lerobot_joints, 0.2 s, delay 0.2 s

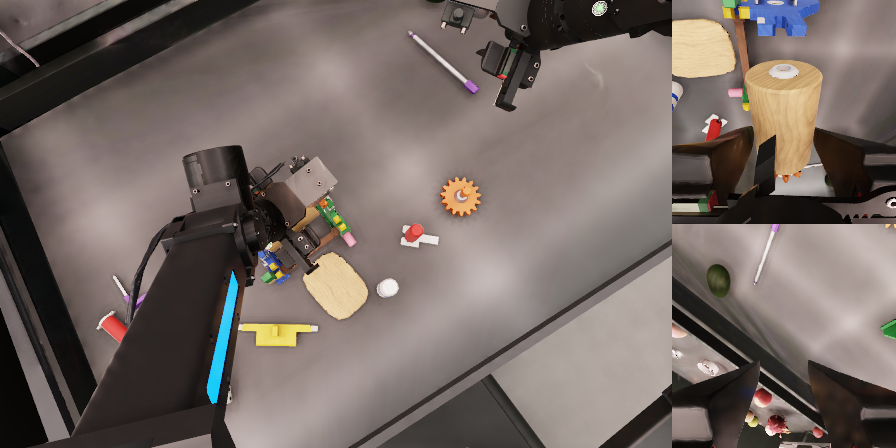R joints -7 112 65 -14 -1 -43, 444 -300 326, 48 -6 -88, -52 79 -33, 41. L joints -24 151 98 -19 18 63, 449 -1 161, 13 -40 -91, 99 6 11, 56. Camera 298 22 767, 16 -11 -98, -58 -81 -1
{"right_j1.pos": -7.0, "right_j2.pos": 111.8, "right_j3.pos": 65.4, "right_j4.pos": -14.3, "right_j5.pos": -0.6, "right_j6.pos": -43.1, "right_grip.pos": 48, "left_j1.pos": -23.6, "left_j2.pos": 150.6, "left_j3.pos": 97.6, "left_j4.pos": -18.9, "left_j5.pos": 17.7, "left_j6.pos": 62.6, "left_grip.pos": 66}

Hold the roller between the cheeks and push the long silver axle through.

{"right_j1.pos": -6.9, "right_j2.pos": 111.8, "right_j3.pos": 65.7, "right_j4.pos": -14.2, "right_j5.pos": 0.4, "right_j6.pos": -42.7, "right_grip.pos": 49, "left_j1.pos": -25.1, "left_j2.pos": 157.2, "left_j3.pos": 107.5, "left_j4.pos": -28.3, "left_j5.pos": 10.8, "left_j6.pos": 64.2, "left_grip.pos": 18}
